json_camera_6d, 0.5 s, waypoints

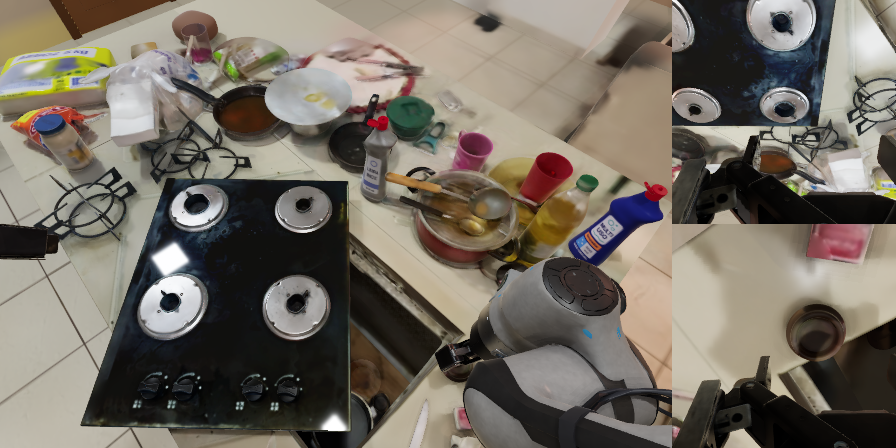R 242 241 656, -1 53 85, -97 20 -13, 88. L -369 23 423, 3 9 100, -100 -2 4, 88. Camera 764, 0 -54 -84
{"right": {"position": [0.242, 0.241, 0.656], "rotation": [0.237, 0.825, -0.513, -0.971, 0.198, -0.130], "gripper": 0.088}, "left": {"position": [-0.369, 0.023, 0.423], "rotation": [-0.022, 0.996, -0.091, -0.999, -0.019, 0.035], "gripper": 0.088}}

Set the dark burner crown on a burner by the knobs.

{"right": {"position": [0.240, 0.274, 0.719], "rotation": [0.241, 0.818, -0.522, -0.971, 0.203, -0.130], "gripper": 0.088}, "left": {"position": [-0.369, 0.023, 0.423], "rotation": [-0.022, 0.996, -0.091, -0.999, -0.019, 0.035], "gripper": 0.088}}
